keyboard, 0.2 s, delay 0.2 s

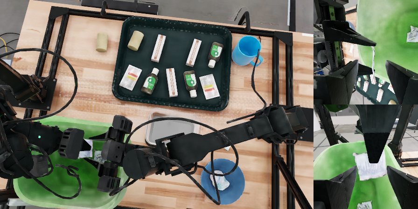R -157 653 51, -93 33 17, 19 1 98, 47. L -177 635 57, 62 77 -12, -76 64 14, 41. Camera 953, 1 97 25, 100 -1 0

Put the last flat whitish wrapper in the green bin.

R> x43 L> a1 x4
